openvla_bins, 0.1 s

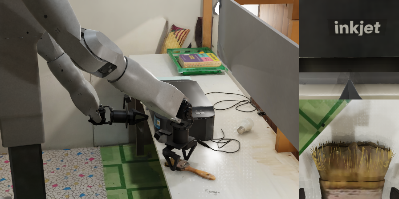R 110 230 1797, 0 92 38, 61 -30 74, 89. L -17 79 2169, 99 4 15, 13 39 -91, 0. Base. Camera 930, 0 -92 -39

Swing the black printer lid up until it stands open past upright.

128 129 129 128 128 128 253 131 127 127 128 129 128 0 128 128 128
